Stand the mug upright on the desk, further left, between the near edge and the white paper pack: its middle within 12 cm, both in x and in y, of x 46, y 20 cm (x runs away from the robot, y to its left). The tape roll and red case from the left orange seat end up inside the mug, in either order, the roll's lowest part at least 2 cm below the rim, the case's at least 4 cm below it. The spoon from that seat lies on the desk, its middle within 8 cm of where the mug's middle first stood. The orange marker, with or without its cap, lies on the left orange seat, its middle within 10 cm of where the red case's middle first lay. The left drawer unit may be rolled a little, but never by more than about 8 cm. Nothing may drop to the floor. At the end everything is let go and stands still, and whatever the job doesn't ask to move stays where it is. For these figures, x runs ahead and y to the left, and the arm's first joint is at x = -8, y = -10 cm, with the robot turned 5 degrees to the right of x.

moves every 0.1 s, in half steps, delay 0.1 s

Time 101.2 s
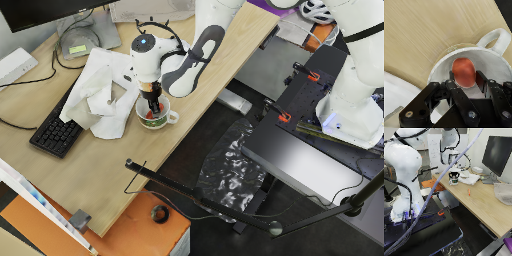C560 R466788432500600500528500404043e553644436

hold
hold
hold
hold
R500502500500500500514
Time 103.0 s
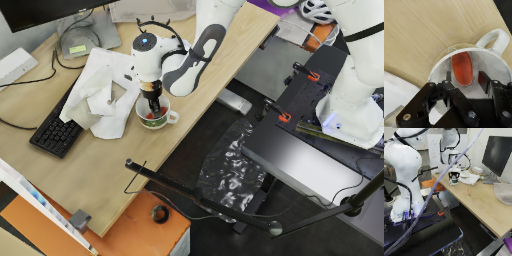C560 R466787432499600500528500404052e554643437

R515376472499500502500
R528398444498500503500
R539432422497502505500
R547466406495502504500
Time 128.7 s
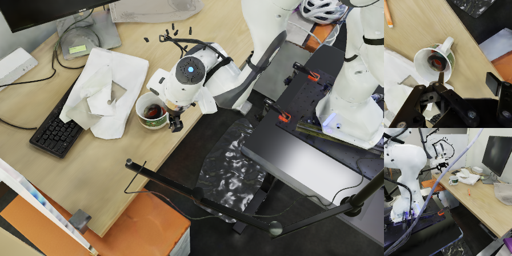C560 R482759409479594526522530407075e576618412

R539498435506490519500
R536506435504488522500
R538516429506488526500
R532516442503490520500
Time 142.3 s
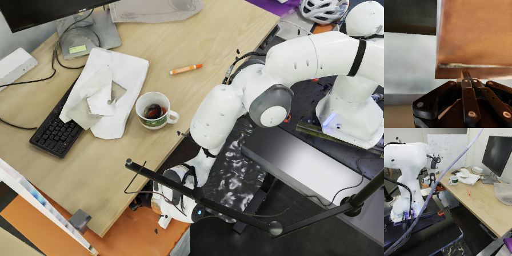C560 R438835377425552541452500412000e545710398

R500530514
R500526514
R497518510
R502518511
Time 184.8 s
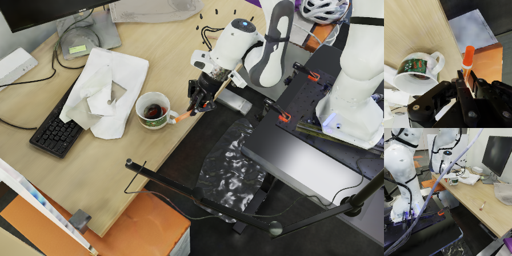C560 R498771418459587473554499416015e575627452

R459550427496486492490
R459544437496490495490
R458550435495490497490
R457556433495490497490
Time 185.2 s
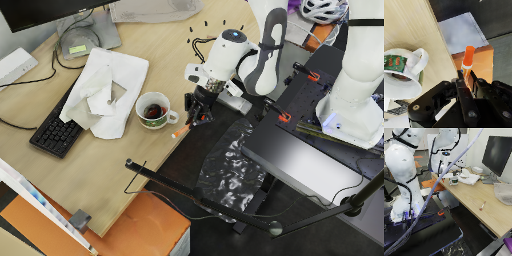C560 R497776407465589469559495419015e569631450

R458564428496490495490
R460558442498492496490
R459562441497492498490
R459566441498492499490
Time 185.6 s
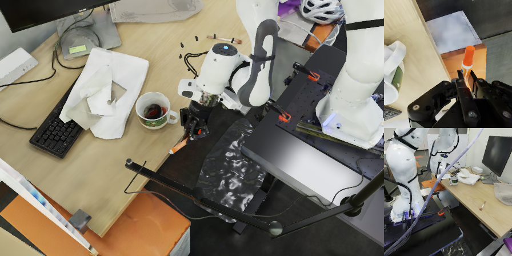C560 R495781398469589466562492422015e563636448

R456572437498492499490
R461566448498494499490
R461568445499494502490
R459572444499494502490
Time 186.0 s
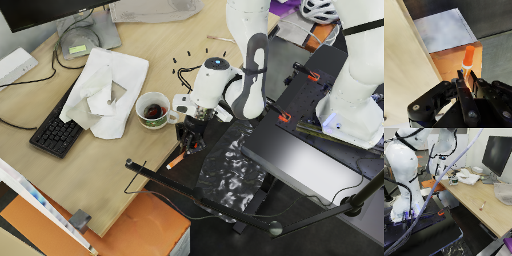C560 R492788388473589463565489425015e557643444

R458578438500494503490
R460568447
R459570444
R457572440501496506490
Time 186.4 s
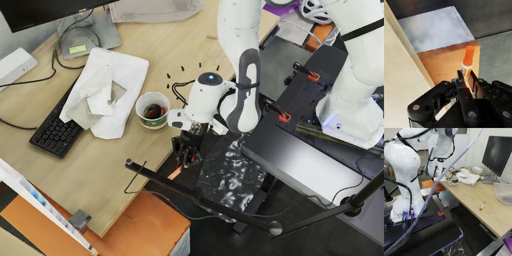C560 R490795379475589462567487427015e550650439

R455578436500496507490
R460568447500498507490
R460574447501498508490
R458578445505496511490
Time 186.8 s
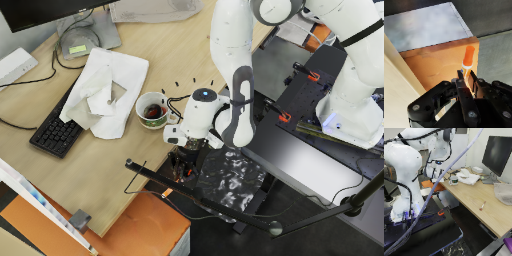C560 R487803368476589461569487429015e545658431

R455584439505496513490
R460574447503496512490
R460578447505496513490
R460584449506496512490
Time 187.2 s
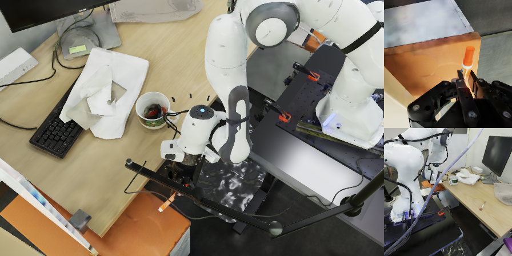C560 R484811359475589461571490431015e542666421

R456592449508496513490
R463580456508496513490
R463584456505496513490
R463584462505498513490
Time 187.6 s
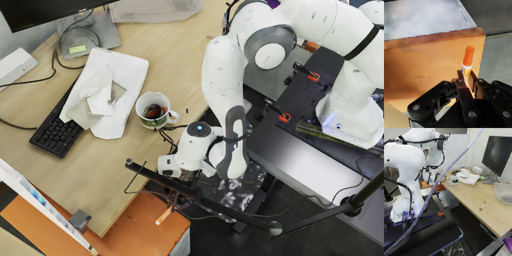C560 R481819351474589463573493432015e540674413

R464584467506498512490
R467580474505498511490
R471568479505498511490
R474562484503500510490
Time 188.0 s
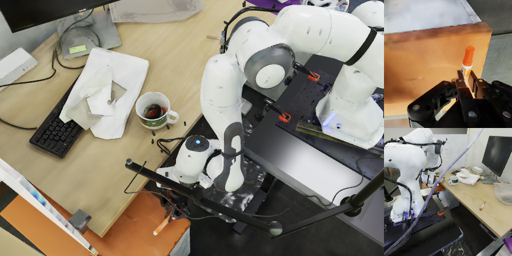C560 R478827345472589463574496433015e540682407

R477556491504500508490
R480550493504500508490
R483548496504500508490
R487546498505500506490
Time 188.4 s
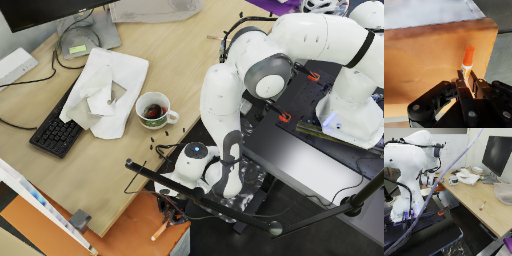C560 R477830343471588463574496433015e540687404

R487542501505500506490
R489540502505498506490
R489540502504498505490
R489538505504498505490
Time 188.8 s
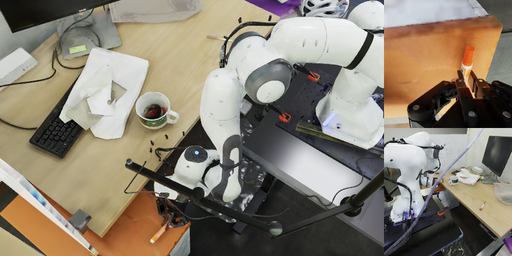C560 R476832342470588464574497433015e541690403

R493536507
R495532507
R497528505
R497526505
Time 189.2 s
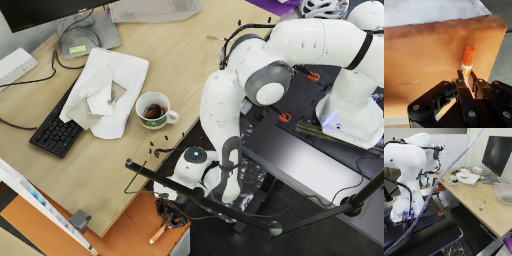C560 R475834342470588464574498433015e541691403

R497526505
R498524506
R499520504
R498510503
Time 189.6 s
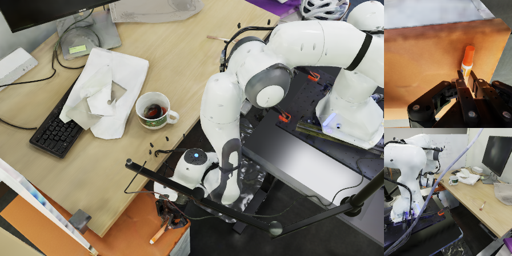C560 R475836342469588464575499433015e541693402

R496502502
R499502504
R502502504
R502502504
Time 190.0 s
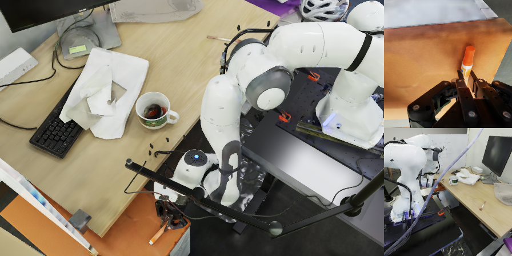C560 R475837342469588465575500433015e541694401

R502502504
R502502504
R502502504
R502502504501502498520
R503502502501502498520
R503502502501500498520
R502498497500500500512
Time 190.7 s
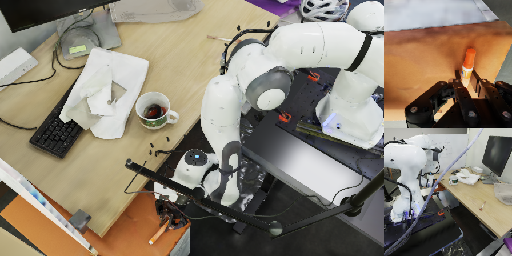C560 R475837343468588465574500433029e541694401

R503496492
R503496492
R503496492
R503496492
R502496494
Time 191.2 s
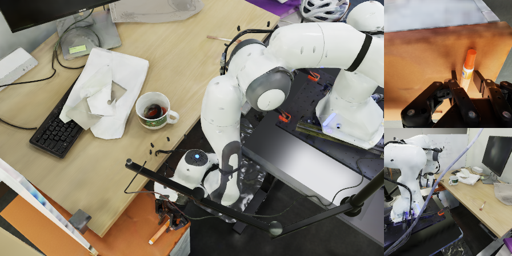C560 R475837343468588465574501433035e541694401

R502496497
hold
R499496502
R504472518
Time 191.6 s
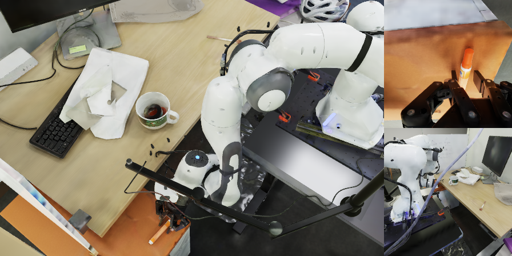C560 R475837342468588465575501433035e541693401

R512446535500502497500
R522408562496504495500
R533378588494504491500
R541370593493504490500
R549374589491504489500
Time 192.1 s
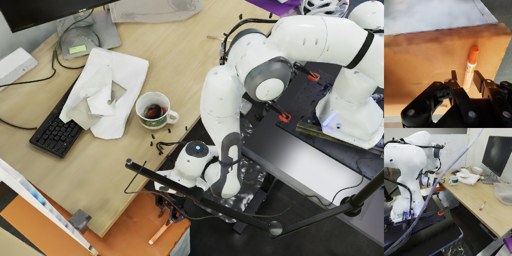C560 R475828351468588466572499431035e540685407

R548404556493500490500
R545434527493498493500
R538458502496496495500
R529472491498494496500
